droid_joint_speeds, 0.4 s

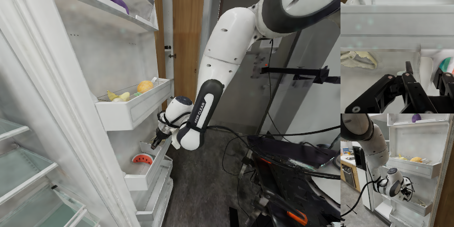R joints -2 50 -2 -113 -10 194 5, 690 -28 77, 50 -2 -87, -3 100 -4, 31. Camera 412 369 521, 35 -82 -45, -92 -38 -3

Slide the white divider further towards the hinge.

[0.01, 0.00, -0.01, 0.00, -0.02, 0.00, 0.03, 0.65]
